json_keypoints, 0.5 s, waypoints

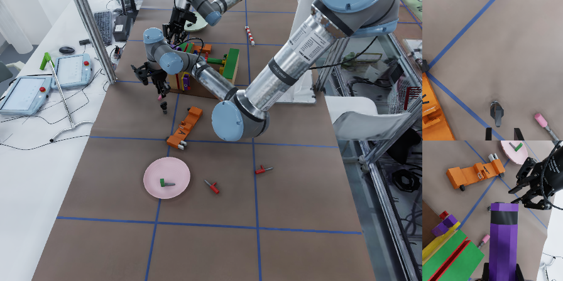R 623 -3 247, 29 58 -76, 72 39 58, 31. L 652 219 143, 6 -3 -100, 67 -74 6, 30. Camera 377 1112 1026, 3 -58 -82, -100 -4 0
{"right": {"points": [588.4, -72.5, 337.6, 605.0, -12.6, 231.9, 641.8, 7.3, 261.3]}, "left": {"points": [645.0, 221.5, 263.1, 668.7, 200.0, 144.7, 635.1, 237.0, 141.9]}}

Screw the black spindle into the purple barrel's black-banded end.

{"right": {"points": [589.3, -85.9, 332.5, 617.9, -16.6, 238.3, 630.9, -7.9, 250.7]}, "left": {"points": [653.6, 218.8, 257.5, 670.6, 200.4, 137.4, 637.8, 238.7, 137.5]}}
